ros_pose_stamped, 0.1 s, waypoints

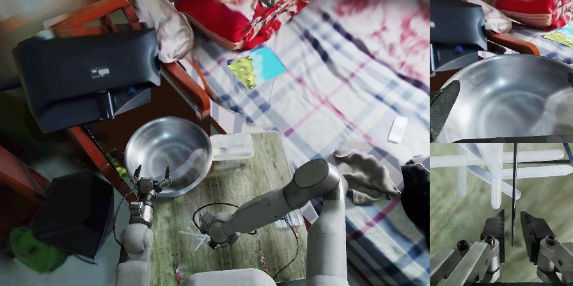R 277 -11 12, 1 0 -100, 73 -68 0, 19. L 540 215 228, 95 -13 -28, -13 -99 3, 100. Camera 75 16 1336, 44 -3 -90, -6 -100 0
right_pose: {position: {x: 0.2775, y: -0.0105, z: 0.0118}, orientation: {x: 0.917, y: 0.399, z: 0.004, w: 0.001}}
right_gripper: {position: 0.0193}
left_pose: {position: {x: 0.5399, y: 0.2146, z: 0.2277}, orientation: {x: 0.800, y: -0.042, z: 0.596, w: 0.049}}
left_gripper: {position: 0.1004}

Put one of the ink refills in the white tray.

right_pose: {position: {x: 0.2773, y: -0.0116, z: 0.0082}, orientation: {x: 0.919, y: 0.395, z: 0.000, w: -0.001}}
right_gripper: {position: 0.0000}
